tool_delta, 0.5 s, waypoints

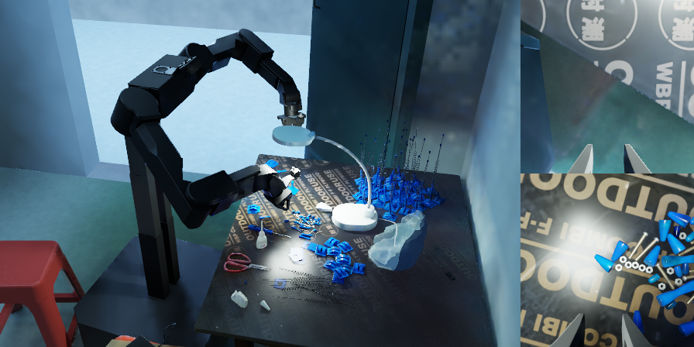R 82 1155 1490, 35 90 24, 58 -1 -82, 24. L 133 1132 1919, 9 96 -25, -94 0 -34, 20. Camera 1204, 0 56 83, 100 0 0

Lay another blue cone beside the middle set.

R487525501498500503501 L500500500500500501501
